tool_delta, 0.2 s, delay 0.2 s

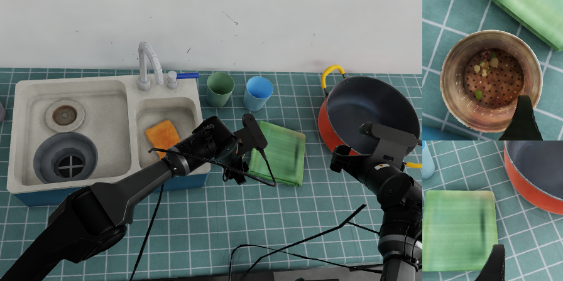R 398 628 288, 17 76 63, 97 0 -26, 84. L 163 780 330, 35 92 15, 40 0 -91, 48. Camera 866, 12 89 44, 99 -13 0

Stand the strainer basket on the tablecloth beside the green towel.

R499500500500500500501 L498497445502505501532
